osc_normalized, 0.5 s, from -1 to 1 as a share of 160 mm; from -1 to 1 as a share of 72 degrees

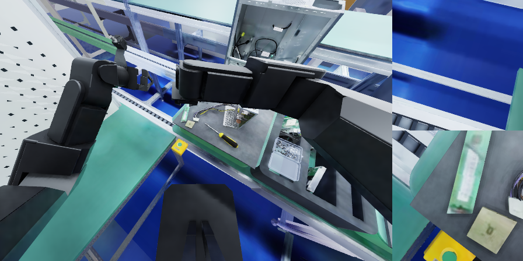R 549 67 145, 28 16 -95, 6 -99 -15, 36. L 613 242 212, 74 -21 -64, -27 -96 0, 93. Base. Camera 218 24 485, 51 -1 -86, 0 -100 0

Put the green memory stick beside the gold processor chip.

[0.012, -0.028, 0.004, -0.002, -0.005, -0.003, 0.26, 0.000, 0.000, 0.000, 0.000, 0.000, 0.000, -0.88, 0.000, 0.000, 0.000]
